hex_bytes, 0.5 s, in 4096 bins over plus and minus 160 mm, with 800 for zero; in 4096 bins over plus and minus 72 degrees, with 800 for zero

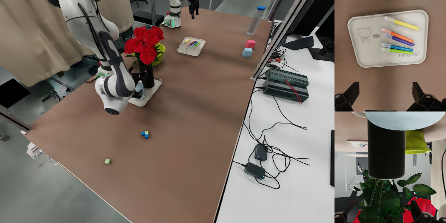R -185 538 720, 24 4 97, -97 2 24, 89. L 228 498 1349, 23 97 -12, 48 0 88, 88. Camera 765, -2 81 58, 100 2 0

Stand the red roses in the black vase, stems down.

8028016E87FF800802000800800800800800800001
